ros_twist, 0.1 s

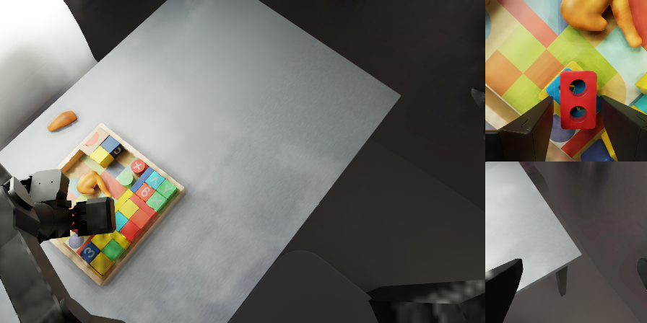R 356 -253 285, 76 -2 -65, -1 -100 2, 86. L 454 441 39, 19 -6 -98, -22 -97 1, 36. Camera 222 191 733, 32 -12 -94, -34 -94 0

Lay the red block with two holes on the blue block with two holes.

right_twist: {linear: {x: 0.000, y: 0.000, z: 0.000}, angular: {x: 0.00, y: 0.00, z: 0.00}}
right_gripper: {position: 0.086}
left_twist: {linear: {x: -0.004, y: 0.000, z: 0.054}, angular: {x: 0.04, y: -0.03, z: 0.01}}
left_gripper: {position: 0.075}
